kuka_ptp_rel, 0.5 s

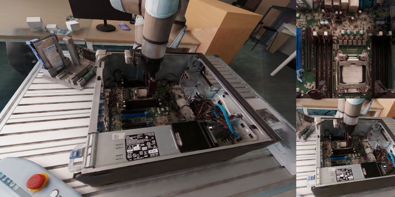R joints 61 -97 140 -132 -90 -118, 344 -49 62, -4 0 -100, -100 1 4, 87. Camera 693 -158 410, -63 23 -75, 20 97 13

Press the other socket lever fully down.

PTP_REL {A1 2.89, A2 -1.40, A3 -2.48, A4 5.34, A5 -0.59, A6 2.91}
GRIP(86.7)
